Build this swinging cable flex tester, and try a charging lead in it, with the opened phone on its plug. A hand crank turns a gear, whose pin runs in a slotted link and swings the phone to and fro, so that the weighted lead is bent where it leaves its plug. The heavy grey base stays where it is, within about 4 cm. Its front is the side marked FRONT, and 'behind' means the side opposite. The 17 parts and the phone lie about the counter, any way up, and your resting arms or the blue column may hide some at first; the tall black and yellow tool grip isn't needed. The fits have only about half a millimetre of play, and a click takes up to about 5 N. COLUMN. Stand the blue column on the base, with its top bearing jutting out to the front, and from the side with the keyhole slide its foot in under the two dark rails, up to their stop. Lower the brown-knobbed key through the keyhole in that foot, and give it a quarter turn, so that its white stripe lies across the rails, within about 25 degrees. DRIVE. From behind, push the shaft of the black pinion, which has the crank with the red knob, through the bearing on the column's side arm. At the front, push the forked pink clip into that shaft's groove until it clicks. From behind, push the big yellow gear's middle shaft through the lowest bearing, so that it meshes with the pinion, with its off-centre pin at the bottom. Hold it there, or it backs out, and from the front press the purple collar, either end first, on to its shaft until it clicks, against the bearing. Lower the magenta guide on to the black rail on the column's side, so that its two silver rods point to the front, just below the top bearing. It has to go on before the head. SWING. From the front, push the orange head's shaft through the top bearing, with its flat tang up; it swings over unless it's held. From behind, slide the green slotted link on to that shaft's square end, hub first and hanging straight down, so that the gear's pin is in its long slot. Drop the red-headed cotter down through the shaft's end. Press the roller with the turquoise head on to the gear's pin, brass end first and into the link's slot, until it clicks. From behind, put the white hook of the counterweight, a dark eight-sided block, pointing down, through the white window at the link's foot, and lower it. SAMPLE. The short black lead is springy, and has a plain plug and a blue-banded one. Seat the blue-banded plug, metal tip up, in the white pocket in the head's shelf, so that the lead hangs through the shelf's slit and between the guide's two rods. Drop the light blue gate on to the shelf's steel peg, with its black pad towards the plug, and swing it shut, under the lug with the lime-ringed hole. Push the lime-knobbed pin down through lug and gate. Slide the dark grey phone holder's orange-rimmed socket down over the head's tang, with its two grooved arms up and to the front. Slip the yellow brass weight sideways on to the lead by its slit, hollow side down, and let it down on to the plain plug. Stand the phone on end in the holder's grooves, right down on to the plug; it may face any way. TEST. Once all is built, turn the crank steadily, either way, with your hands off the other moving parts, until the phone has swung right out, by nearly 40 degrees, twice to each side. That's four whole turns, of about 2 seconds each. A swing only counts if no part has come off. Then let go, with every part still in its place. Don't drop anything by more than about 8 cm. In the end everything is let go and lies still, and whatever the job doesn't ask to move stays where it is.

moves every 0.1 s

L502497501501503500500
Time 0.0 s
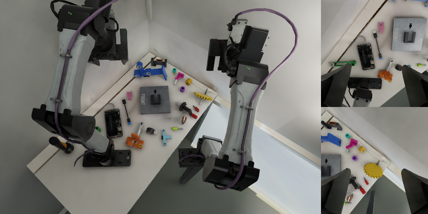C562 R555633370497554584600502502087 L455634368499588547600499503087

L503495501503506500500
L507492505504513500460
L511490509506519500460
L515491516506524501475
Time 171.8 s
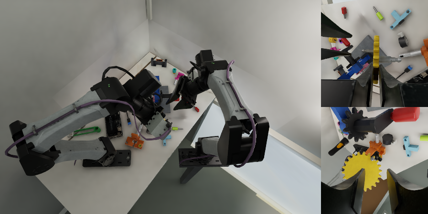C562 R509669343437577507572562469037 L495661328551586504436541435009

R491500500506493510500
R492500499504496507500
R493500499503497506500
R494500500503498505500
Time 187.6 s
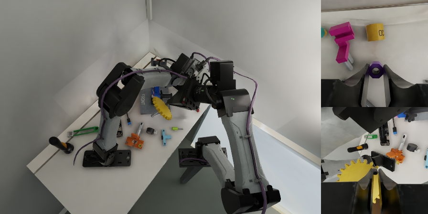C562 R507646334428555542560580499008 L529700387543577548573502432024

L502480502503500497490
L502486502502500497490
L501494501
hold
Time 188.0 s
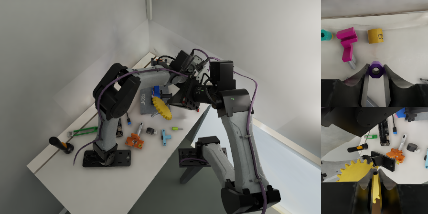C562 R507646334428555542560580499008 L530695387545574550573502432024

L500502499
L500502499
L500502499
L499502500
L499502500
L500502500
L500502499
L500502499
L499502500
L497492499499498499490
L494483497498497497490
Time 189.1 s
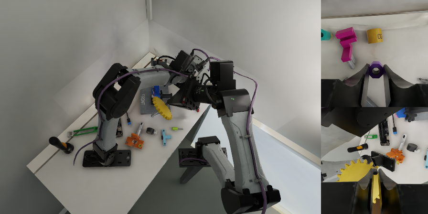C562 R507646334428555542560580499008 L530695387545574549573501432024

L491469493497495496490
L489458490497494494490
L487455490497494494490
L489468493497495496490
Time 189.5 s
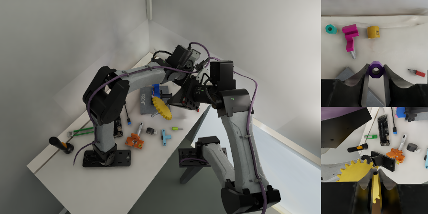C562 R507646334428555542560580499008 L528683384548572551576495435024

L488477494497495497490
L488483494497496499490
L487483494497496499490
L488482495498497499490
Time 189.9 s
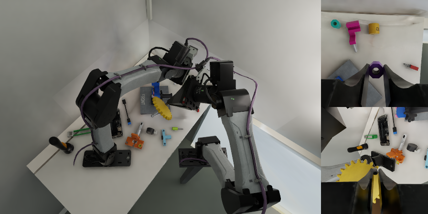C562 R507646334428555542560580499008 L525678382547572551578492438024

L490483496499497498490
L492486497
L493488498
L493490498499498499490
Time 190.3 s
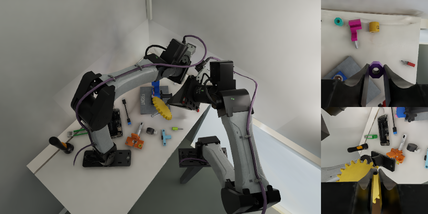C562 R507646334428555542560580499008 L523674380548572551579491440024

L493490499
L493489499
L494490500
L496491501
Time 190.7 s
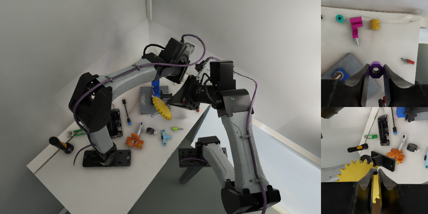C562 R507646334428555542560580499008 L522673379547572551580490440024

L498493501
L499493502
L499493502
L499493502
L499493502
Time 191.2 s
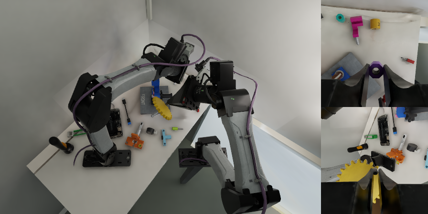C562 R507646334428555542560580499008 L521672379547572551580490441024

L499494502
L500497501
hold
hold
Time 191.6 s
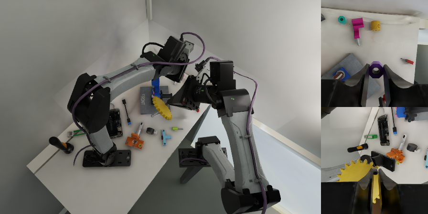C562 R507646334428555542560580499008 L521671380547571552580490441024

hold
L491491496499497500490
L481480491498495499490
L473470487498494498490
L478475491499495499490
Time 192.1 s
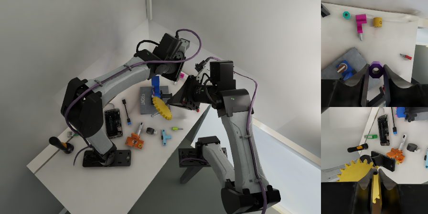C562 R507646334428555542560580499008 L516664377547571553582488444024

L476480489497494500490
L472487487495492503490
L463489484493490504490
L471490488495492504490
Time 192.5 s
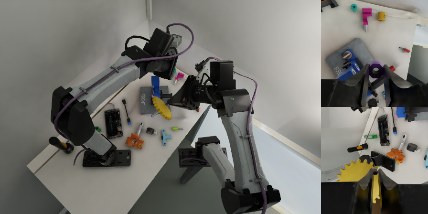C562 R507646334428555542560580499008 L509657373544572553585485450024

L468490489497491504490
L465493488497490506490
L456494487496488507490
L464497491497490507490
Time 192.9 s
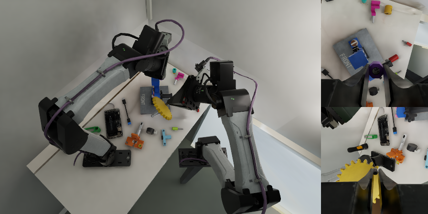C562 R507646334428555542560580499008 L500652368540574555589484457024

L463499491497491507490
L460501490497491508490
L453501488497490509490
L463502491498492508490
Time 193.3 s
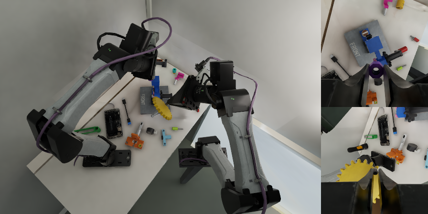C562 R507646334428555542560580499008 L489648365533575557592486465024

L462506490497493509490
L459510490496493511490
L451511488495491512490
L461511489496494511490
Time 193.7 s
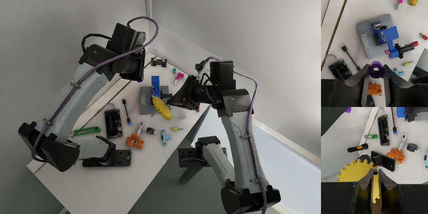C562 R507646334428555542560580499008 L478646362526577558596488473024

L461513488496495511490
L458516488495495511490
L451518487494494512490
L462517488494496511490
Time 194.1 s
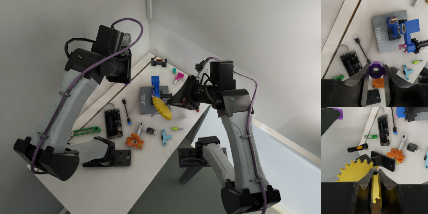C562 R507646334428555542560580499008 L466646358518578559598492482024

L464518487493497510490
L462520487491497510490
L455520486490495509490
L461519485490496508490
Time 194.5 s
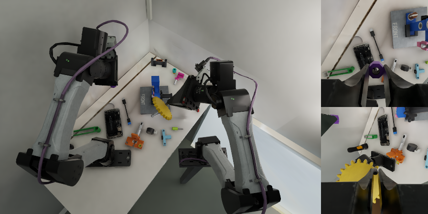C562 R507646334428555542560580499008 L454646355507581558600497492024

L468518485489498506490
L482518488490501504490
L492517491491503503490
R504498508499503500493 L499515494493505503490
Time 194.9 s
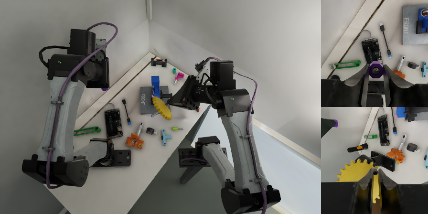C562 R507646334428555542560580499008 L447647353503583555600498497024

R508496515499507501493 L500515495494505502490
R513497524495512503493 L500514496494504502490
R516497531493516506493 L500514496494504502490
R516501532490517509493 L500511497495503502490
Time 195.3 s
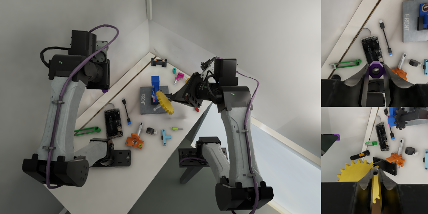C562 R511647340432557547557581485008 L448649352504585553600499494024

R515504532490517511493 L500508498496502502490
R515512532490517513493 L500506500
R515519532489517515493 L500504501
R516524533489516516493 L499502501
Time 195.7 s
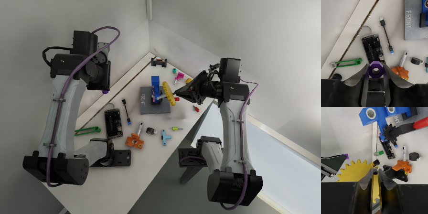C562 R516653348436556552543583464008 L447651352504586551600500492024

R515525534490515516493
R511517528494511512493
R510518527495509511493
R510521528495509512493
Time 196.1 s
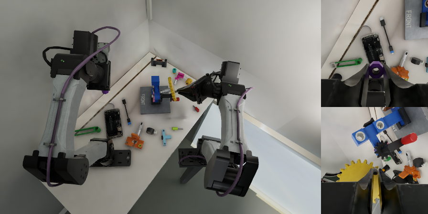C562 R519662356435556552528581448008 L447651352504586550600500492024

R511523526495508512493
R510527526494508512493
R509528527495507512493
R507526525497506512493
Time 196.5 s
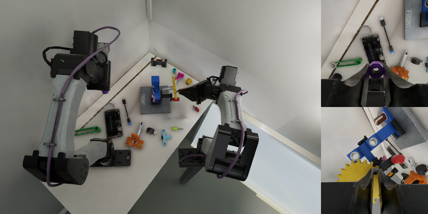C562 R521673362433555551514576437008 L447651352504586550600500492024

R506529525496505512493
R505529525497504511493
R504520521499503509493
R502517518501501506493
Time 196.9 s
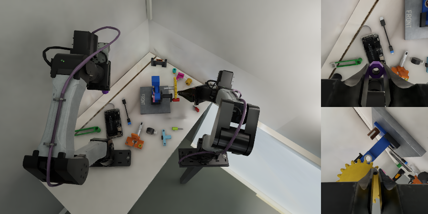C562 R522684367430552549504571430008 L447651352504586550600500492024

R500514516503499504493
R500512512503499503493
R498513509502499502493
R498512507502498502493
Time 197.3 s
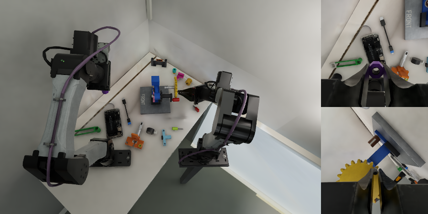C562 R522688371430551550503572431008 L447651352504586550600500492024

R498510506
R497511505
R496509505502498501493
R496509504
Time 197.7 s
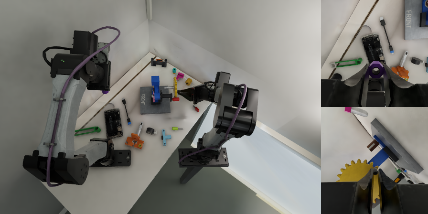C562 R522691372429550550503573431008 L447651352504586550600500492024

R495509502
R494509502
R493508502500498501493
R493507502
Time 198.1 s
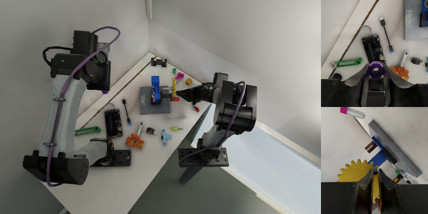C562 R520693373428549549504573432008 L447651352504586550600500492024

R493505502
R495504502
R497505501
R499505501
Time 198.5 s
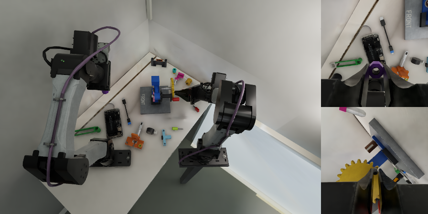C562 R519692373427549549504574433008 L447651352504586550600500492024

R500506501
R500506500
R500506500
R500505500
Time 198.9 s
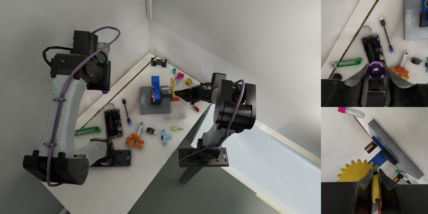C562 R519693373427549548504573432008 L447651352504586550600500492024

R500503500
hold
hold
hold
R497501502500501501493
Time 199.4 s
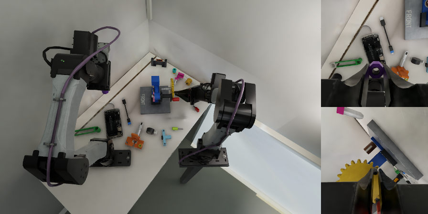C562 R518694373427549548504573432008 L447651352504586550600500492024

R494501503501501501493
R495500503
R498499503
R501498504
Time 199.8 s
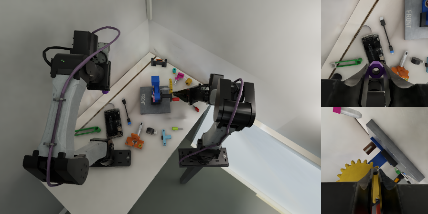C562 R517694373427548549503573432008 L447651352504586550600500492024

R501499502
hold
hold
hold
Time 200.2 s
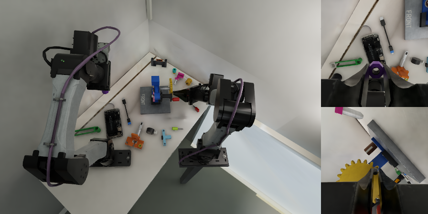C562 R517694373427548549503574432008 L447651352504586550600500492024

hold
R500500501
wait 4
R499500500
R498500500
R496500500
R495499500
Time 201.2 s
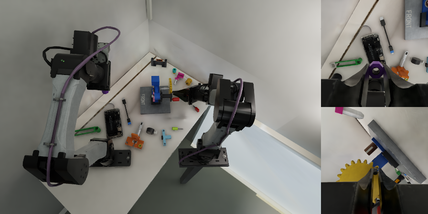C562 R516694373427548549503574432008 L447651352504586550600500492024

R494499500
R494499501
R494499501
R495499501
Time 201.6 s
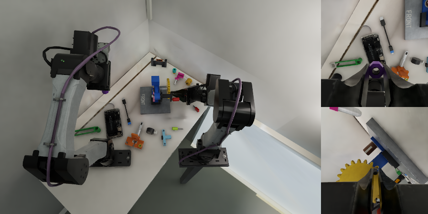C562 R514694373427548549503573432008 L447651352504586550600500492024

R495498501
R495498500501500500493
R496498500
R497498500
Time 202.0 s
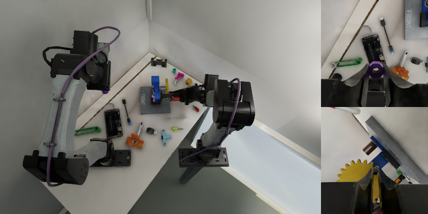C562 R512694373427548548502573432008 L447651352504586550600500492024

R498498500
R499498500
hold
hold
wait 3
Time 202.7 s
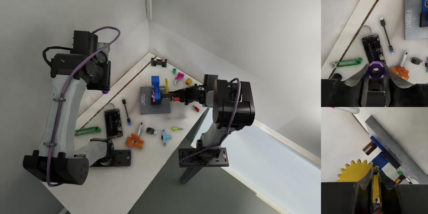C562 R512694373427548548502573432008 L447651352504586550600500492024

R500498500
hold
hold
hold
hold
